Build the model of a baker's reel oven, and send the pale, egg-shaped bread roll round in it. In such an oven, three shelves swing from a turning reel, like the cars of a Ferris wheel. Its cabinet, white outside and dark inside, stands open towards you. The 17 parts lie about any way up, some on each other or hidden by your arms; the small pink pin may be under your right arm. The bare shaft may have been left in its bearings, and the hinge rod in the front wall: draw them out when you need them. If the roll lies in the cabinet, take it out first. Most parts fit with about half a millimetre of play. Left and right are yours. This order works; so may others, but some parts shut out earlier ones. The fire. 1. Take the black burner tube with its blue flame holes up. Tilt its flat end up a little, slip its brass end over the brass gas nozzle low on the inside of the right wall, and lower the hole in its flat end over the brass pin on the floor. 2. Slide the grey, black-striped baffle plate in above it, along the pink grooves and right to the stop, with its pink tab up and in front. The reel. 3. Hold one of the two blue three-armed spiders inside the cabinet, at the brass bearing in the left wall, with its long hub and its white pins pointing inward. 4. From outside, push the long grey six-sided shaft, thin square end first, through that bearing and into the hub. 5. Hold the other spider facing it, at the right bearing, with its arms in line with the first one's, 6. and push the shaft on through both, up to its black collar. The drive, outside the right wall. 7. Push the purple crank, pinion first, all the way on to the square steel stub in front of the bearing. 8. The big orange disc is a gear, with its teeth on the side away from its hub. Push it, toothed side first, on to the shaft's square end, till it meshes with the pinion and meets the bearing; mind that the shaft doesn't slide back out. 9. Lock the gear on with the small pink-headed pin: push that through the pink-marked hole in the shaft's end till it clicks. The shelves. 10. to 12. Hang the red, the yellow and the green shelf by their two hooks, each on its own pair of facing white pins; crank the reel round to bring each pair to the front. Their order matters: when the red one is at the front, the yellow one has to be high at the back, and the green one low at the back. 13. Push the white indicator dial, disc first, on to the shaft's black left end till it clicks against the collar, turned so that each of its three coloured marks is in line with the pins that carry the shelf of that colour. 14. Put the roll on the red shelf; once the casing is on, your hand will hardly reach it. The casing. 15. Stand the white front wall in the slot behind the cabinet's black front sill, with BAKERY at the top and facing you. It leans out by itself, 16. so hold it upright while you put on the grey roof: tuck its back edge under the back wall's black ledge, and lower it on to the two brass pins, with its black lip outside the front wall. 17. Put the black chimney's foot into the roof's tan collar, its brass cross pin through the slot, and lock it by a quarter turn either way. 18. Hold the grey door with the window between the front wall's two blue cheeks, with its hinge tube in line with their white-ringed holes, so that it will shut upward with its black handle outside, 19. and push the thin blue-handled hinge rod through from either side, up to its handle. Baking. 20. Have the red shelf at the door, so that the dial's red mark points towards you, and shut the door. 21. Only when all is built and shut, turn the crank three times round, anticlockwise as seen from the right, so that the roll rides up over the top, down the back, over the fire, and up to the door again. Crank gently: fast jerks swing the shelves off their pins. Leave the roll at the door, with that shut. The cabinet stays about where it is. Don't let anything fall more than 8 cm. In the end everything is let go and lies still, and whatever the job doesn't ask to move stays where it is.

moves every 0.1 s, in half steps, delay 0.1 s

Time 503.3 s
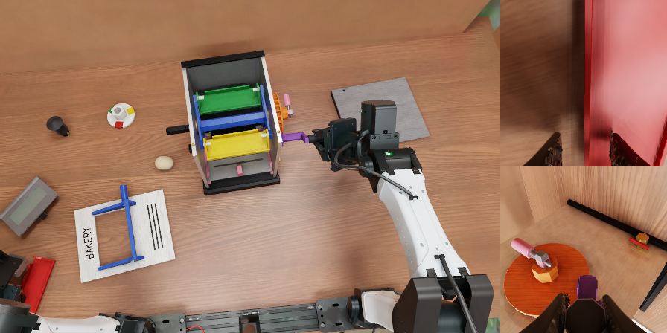C570 R533694334449570550512564424018 L358736246501600499598499481032

R527546466493506491500
R527548466493506491500
R529552466491506491500
R527554466491506491500
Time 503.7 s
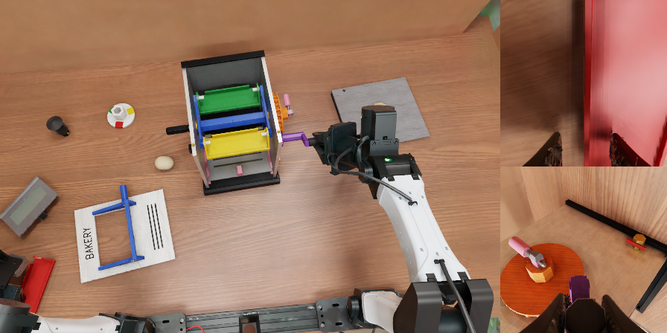C570 R533696333449569552511565425018 L358736246501600499598499481032

R526556468491506491500
R528560468489506491500
R528562468487506491500
R526566470487506491500
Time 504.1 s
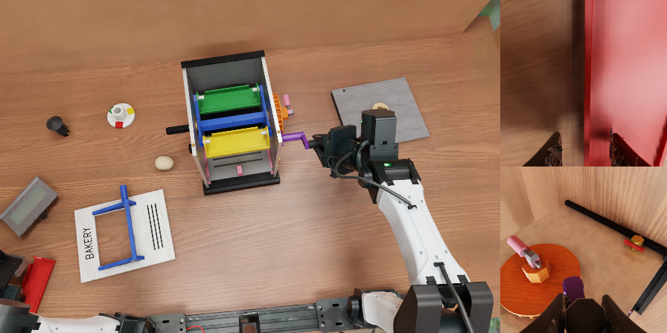C570 R533697332449568553511566426018 L358736246501600499598499481032

R526568470487506491500
R528572472487506491500
R528576474485506491500
R528576476485506489500
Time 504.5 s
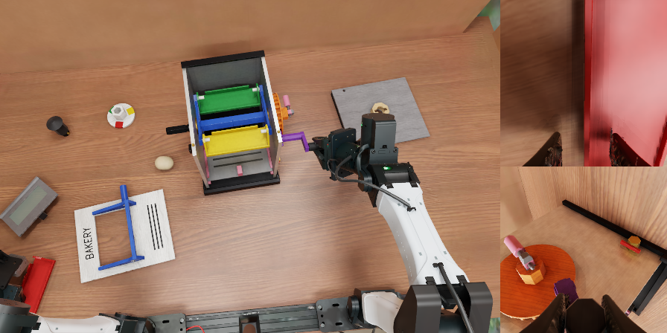C570 R533699332448567553511567426018 L358736246501600499598499481032

R528576478485506489500
R527580482485506489500
R527582484485506489500
R527584486485506489500
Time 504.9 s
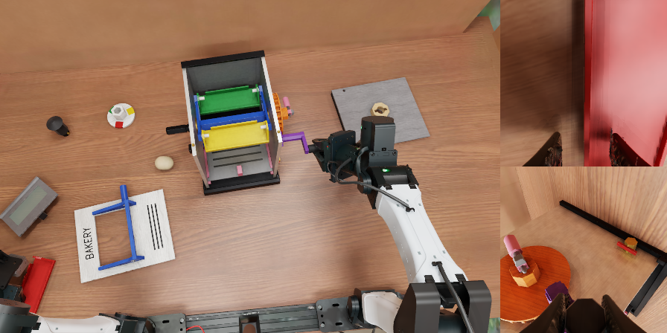C570 R533701331448567553511567426018 L358736246501600499598499481032

R525582490485506489500
R527576494487508489500
R526570496489508489500
R526564496491508489500
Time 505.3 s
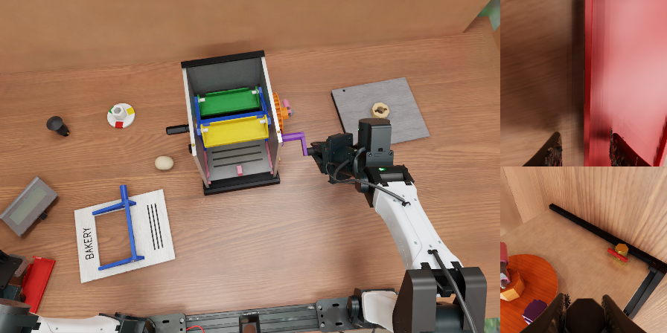C570 R533706331447568551511565425018 L358736246501600499598499481032

R526562498491508489500
R526560500491508489500
R526558502491508489500
R526556502491508489500
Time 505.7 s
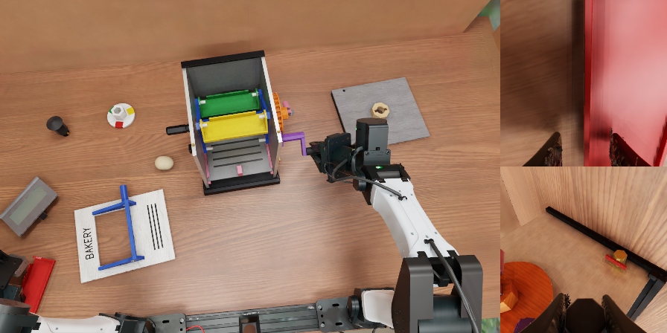C570 R533708333447568550512565425018 L358736246501600499598499481032

R526554502491508489500
R526550498491508487500
R528546496491510487500
R529544494491510487500
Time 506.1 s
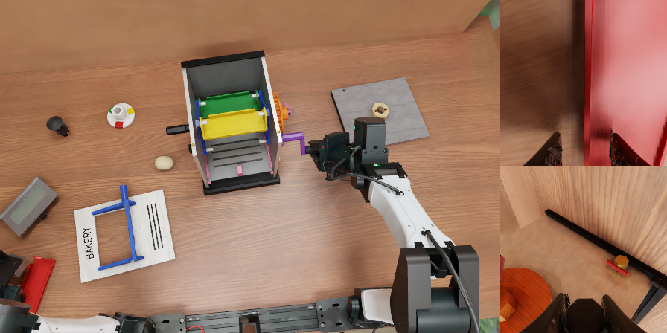C570 R533710334447568550511565425018 L358736246501600499598499481032

R529542494491508487500
R529542494491508487500
R529542494491508487500
R529542494491508487500
R529542494491510487500
R529540492491508487500
R529540492491508487500
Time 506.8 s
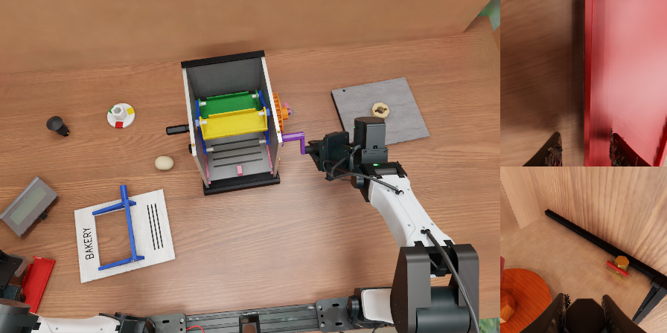C570 R533710335447568550511565425018 L358736246501600499598499481032

R529540492491508487500
R529540492491508487500
R529540492491508487500
R529540492491508487500
R529540492491508487500
R527540492493508487500
R527538490493508487500
R525536490493508489500
R525536488493508489500
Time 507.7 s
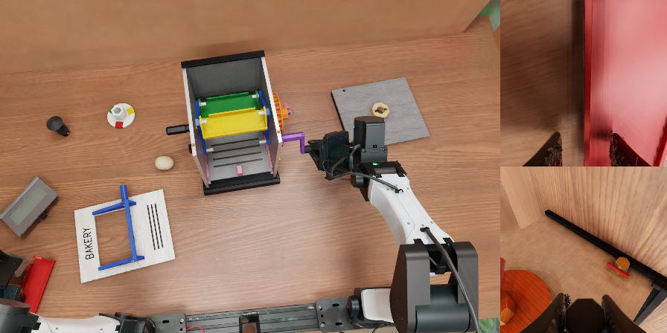C570 R533711335446568550512565425018 L358736246501600499598499481032

R525536488491508489500
R525536488491508489500
R525534488493508489500
R525534488493508489500
R525536488491508489500
R525536488491508489500
R525538494493508489500
R524540498493508489500
R524542502491508489500
R524540504491508489500
R524540506491508489500
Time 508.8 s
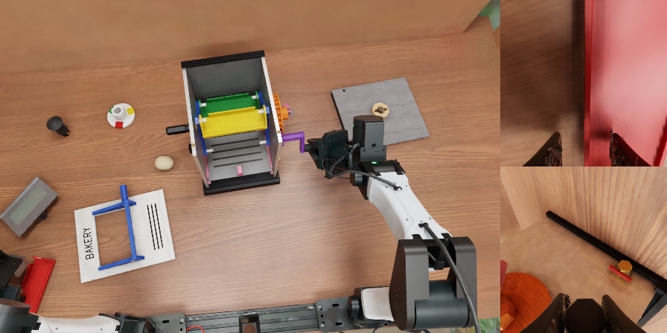C570 R532712336446568550512565425018 L358736246501600499598499481032

R524540506491510489500
R524538508491510489500
R523536510491510489500
R525536510491510489500
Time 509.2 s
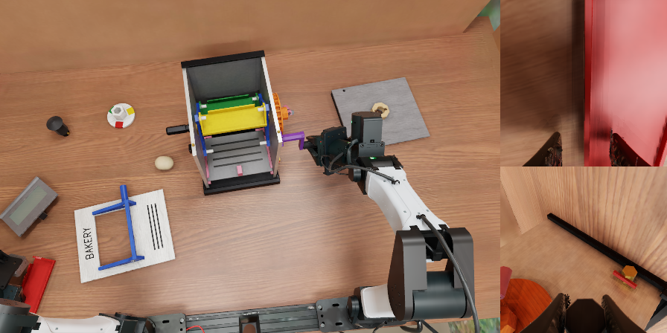C570 R532712339446568550512565425018 L358736246501600499598499481032

R525534510491510489500
R525532510491510489500
R523532512491510489500
R523530512491512489500
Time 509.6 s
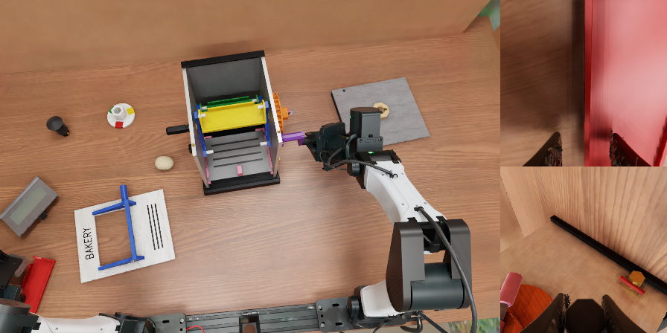C570 R531713342446568550513565425018 L358736246501600499598499481032

R525528512491512489500
R525526512491512489500
R525526514493512489500
R525524514493512489500
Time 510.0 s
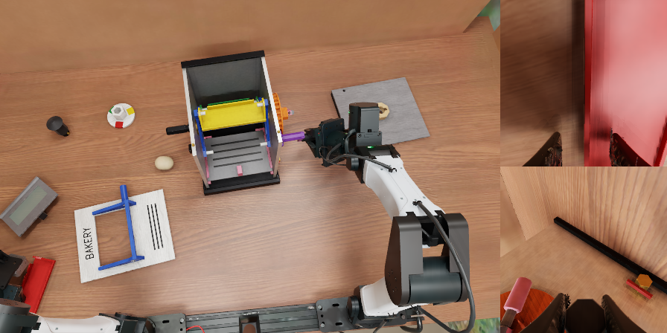C570 R531712344446568549513565425018 L358736246501600499598499481032

R525522514491512489500
R525520516491512489500
R525518518493512489500
R525516518495512490500
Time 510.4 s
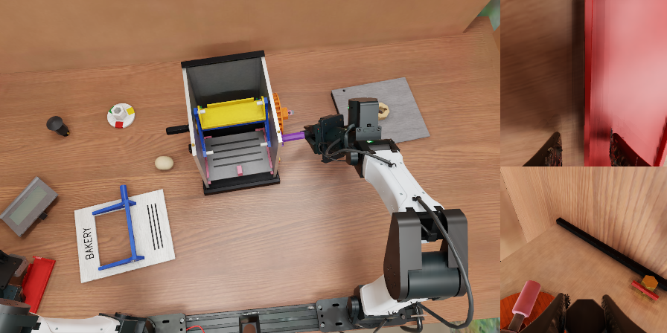C570 R531711345446569548513564424018 L358736246501600499598499481032

R525512518495512490500
R525510518495512490500
R525506520497512490500
R525504520499512490500
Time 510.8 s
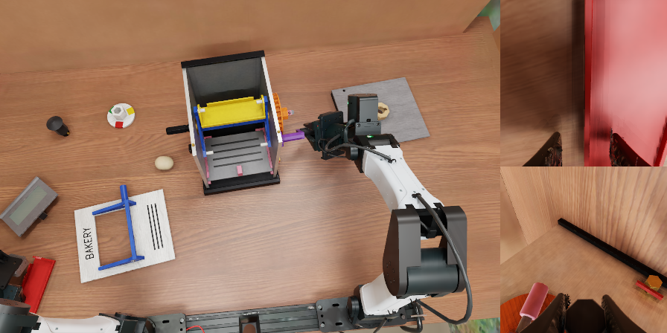C570 R531711347446570547514562423018 L358736246501600499598499481032

R524500522499512490500
R524496522499512490500
R524492522501512490500
R524488522503512490500
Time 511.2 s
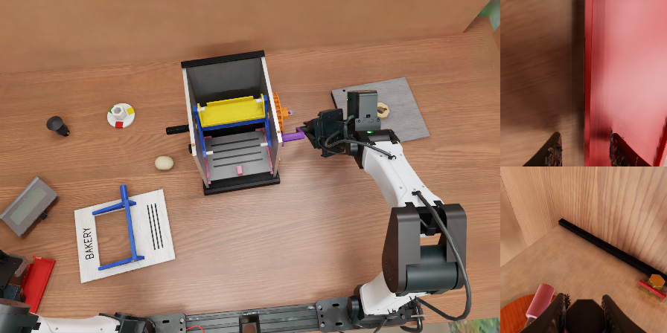C570 R530710347446571546514561422018 L358736246501600499598499481032

R524484522503512490500
R522480522505512492500
R522476522505512492500
R523474520505510492500
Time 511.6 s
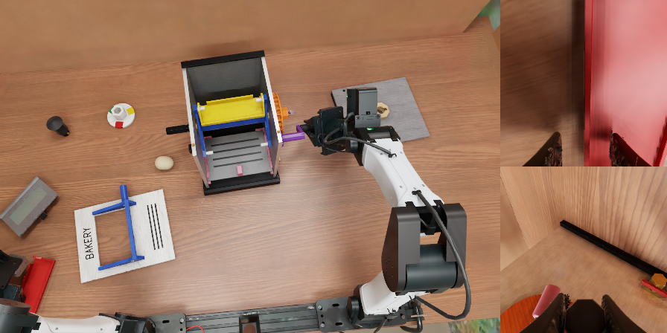C570 R531709348447572545513560421018 L358736246501600499598499481032

R521468518507510492500
R521466516506508494500
R519464513506508494500
R519460513508508495500
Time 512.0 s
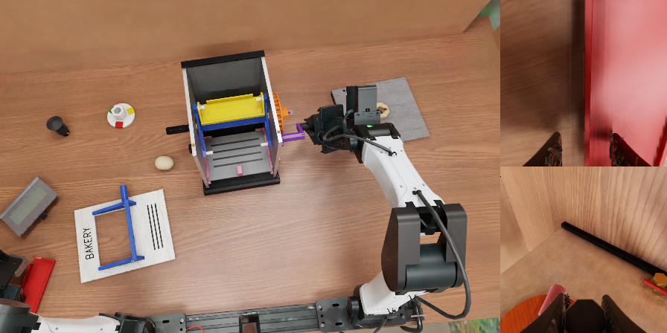C570 R531708349449573545514559420018 L358736246501600499598499481032

R517458509506508496500
R518458505506508496500
R518454501508506495500
R518454497508506495500
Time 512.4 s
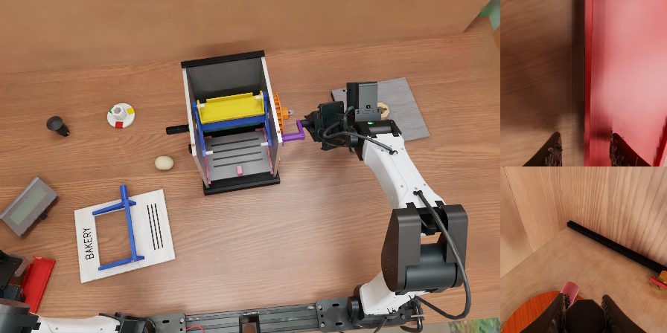C570 R531706350449573546513559421018 L358736246501600499598499481032

R518450495508506495500
R521448491508506495500
R521446485508506497500
R521448482506506496500
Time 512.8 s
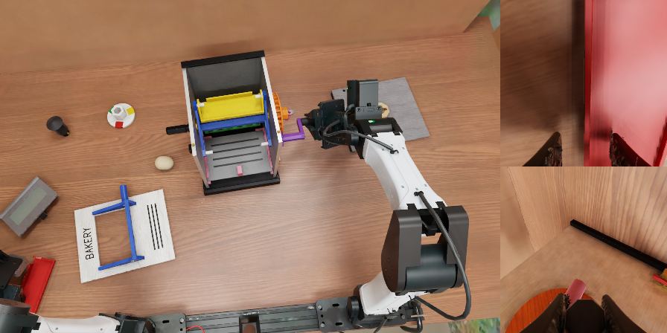C570 R531704350449572547513560421018 L358736246501600499598499481032

R522456476504506496500
R522472472500506496500
R522484472498506496500
R522492470498506494500
